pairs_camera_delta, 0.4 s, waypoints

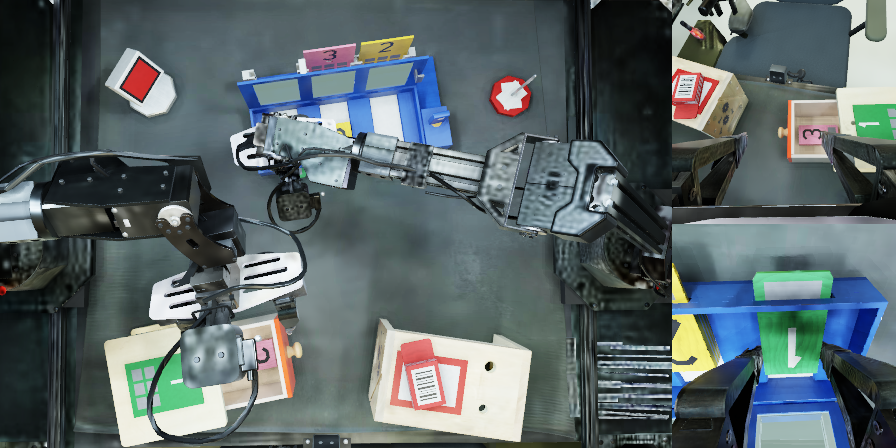R -79 -135 832, -5 -13 99, -99 15 -3, 44. L -88 121 579, 17 68 71, -98 20 4, 62. Camera 853, 2 -5 -100

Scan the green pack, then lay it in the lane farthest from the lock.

R: position x=+0 y=+13 z=-1 rotation rx=-0.5 ry=+0.5 rz=-0.5 grip=-5 | L: position x=+0 y=+0 z=+0 rotation rx=+0.0 ry=-0.1 rz=+0.0 grip=+1
